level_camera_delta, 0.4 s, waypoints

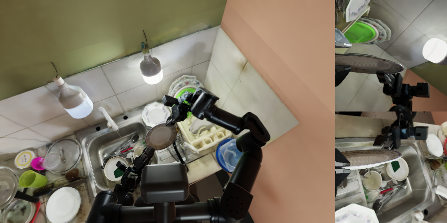R -8 912 408, -56 77 -31, -22 23 95, 4. L -114 1014 295, 54 -27 80, 57 -58 -59, 28. Camera 1194, -1 88 47, 100 2 0

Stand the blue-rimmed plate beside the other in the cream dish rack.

R538486516510498493496 L472514460500500500520
